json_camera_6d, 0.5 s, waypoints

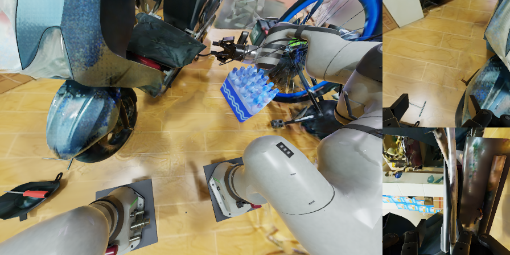R 124 -442 624, -98 -18 -1, -6 30 95, 48. L -529 -86 167, -20 -16 97, 97 -20 17, 88. Camera 787, 11 -32 -94
{"right": {"position": [0.124, -0.442, 0.624], "rotation": [0.169, -0.937, 0.305, -0.059, 0.299, 0.952], "gripper": 0.048}, "left": {"position": [-0.529, -0.086, 0.167], "rotation": [-0.161, -0.968, -0.195, 0.966, -0.196, 0.171], "gripper": 0.088}}

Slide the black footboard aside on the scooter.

{"right": {"position": [0.122, -0.447, 0.635], "rotation": [0.168, -0.931, 0.323, -0.101, 0.310, 0.945], "gripper": 0.048}, "left": {"position": [-0.529, -0.086, 0.167], "rotation": [-0.161, -0.968, -0.195, 0.966, -0.196, 0.171], "gripper": 0.088}}
